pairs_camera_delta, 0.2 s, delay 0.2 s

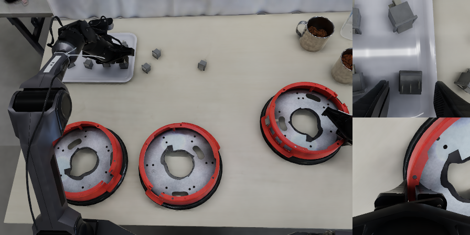R 445 59 809, 7 41 91, -73 -60 33, 9. L -182 -185 962, 29 10 95, 95 3 -30, 44. Camera 853, -7 -38 -92

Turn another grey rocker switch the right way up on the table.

R: position x=-2 y=+0 z=+6 rotation rx=+0.1 ry=+0.2 rz=+0.8 grip=-9 | L: position x=+5 y=+5 z=+18 rotation rx=+0.0 ry=-0.6 rz=+0.4 grip=-4
